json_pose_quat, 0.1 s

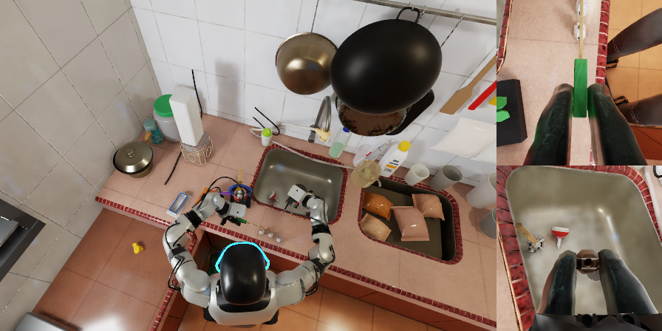R 413 -231 80, 67 36 -65, 71 -57 42, 17. L 289 17 97, -12 -55 -83, -96 28 -5, 10. Camera -105 -2 1131, 54 -2 -84, -1 -100 2
{"right": {"position": [0.413, -0.231, 0.080], "rotation": [0.020, 0.781, 0.464, 0.418], "gripper": 0.017}, "left": {"position": [0.289, 0.017, 0.097], "rotation": [0.220, 0.567, -0.770, 0.195], "gripper": 0.010}}

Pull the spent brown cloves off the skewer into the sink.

{"right": {"rotation": [0.021, 0.781, 0.465, 0.417], "gripper": 0.006}, "left": {"position": [0.289, 0.017, 0.096], "rotation": [0.221, 0.567, -0.770, 0.193], "gripper": 0.000}}
